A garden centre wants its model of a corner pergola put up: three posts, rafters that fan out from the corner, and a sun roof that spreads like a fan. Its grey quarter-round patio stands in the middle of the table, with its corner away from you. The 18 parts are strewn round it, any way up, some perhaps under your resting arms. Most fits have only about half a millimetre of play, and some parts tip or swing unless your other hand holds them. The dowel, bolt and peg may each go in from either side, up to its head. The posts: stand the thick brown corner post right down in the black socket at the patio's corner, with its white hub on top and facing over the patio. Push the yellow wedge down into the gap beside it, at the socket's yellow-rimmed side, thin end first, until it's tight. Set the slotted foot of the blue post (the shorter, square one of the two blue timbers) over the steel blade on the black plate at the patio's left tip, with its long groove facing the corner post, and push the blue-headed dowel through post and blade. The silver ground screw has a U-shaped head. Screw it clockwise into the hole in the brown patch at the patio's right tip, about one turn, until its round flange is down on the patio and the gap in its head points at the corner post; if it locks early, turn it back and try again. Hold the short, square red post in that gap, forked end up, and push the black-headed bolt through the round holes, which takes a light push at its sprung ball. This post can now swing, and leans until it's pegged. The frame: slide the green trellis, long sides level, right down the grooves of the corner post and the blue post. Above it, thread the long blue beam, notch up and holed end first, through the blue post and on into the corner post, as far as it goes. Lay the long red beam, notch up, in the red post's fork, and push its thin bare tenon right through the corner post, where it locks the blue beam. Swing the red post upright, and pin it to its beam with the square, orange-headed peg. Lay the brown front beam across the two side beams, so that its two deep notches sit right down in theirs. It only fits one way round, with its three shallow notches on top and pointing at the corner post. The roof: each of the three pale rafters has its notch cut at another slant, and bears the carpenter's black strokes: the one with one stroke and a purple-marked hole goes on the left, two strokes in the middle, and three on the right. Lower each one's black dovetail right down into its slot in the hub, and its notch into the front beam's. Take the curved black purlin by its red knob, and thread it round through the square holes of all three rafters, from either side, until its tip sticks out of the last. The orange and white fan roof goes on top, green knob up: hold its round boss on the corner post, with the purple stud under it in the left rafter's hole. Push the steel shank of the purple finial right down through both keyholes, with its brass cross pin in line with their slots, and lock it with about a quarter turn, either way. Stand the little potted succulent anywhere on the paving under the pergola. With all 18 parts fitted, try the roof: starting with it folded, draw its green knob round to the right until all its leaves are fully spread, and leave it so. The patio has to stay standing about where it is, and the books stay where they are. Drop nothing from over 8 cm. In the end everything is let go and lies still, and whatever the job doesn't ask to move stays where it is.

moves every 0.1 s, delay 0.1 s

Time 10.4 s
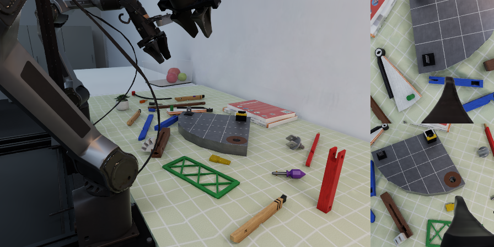C520 R509505401542574552577500437031 L483524468552585494457520412040

L508533478504522508500
L506533477504522507500
L505533477504523507500
L503533477503523507500
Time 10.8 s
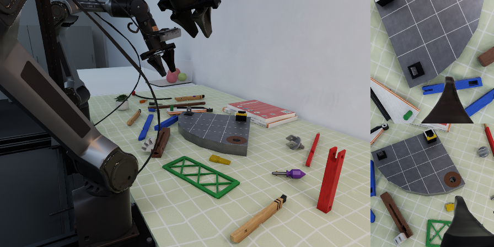C520 R509505401542574552577500437031 L485535461540591487433520429040

L502534477503523507500
L500534477502523507500
L499534477502523507500
L497534477501523507500
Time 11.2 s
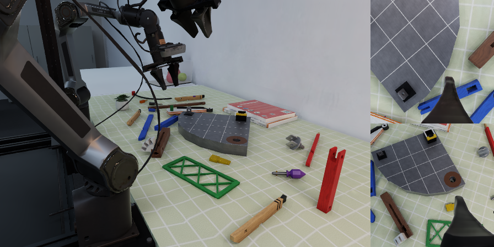C520 R509505401542574552577500437031 L486546455529594482416516449040

L496535477501523507500
L494535477501523507500
L493535478500523507500
L491532479500522506500
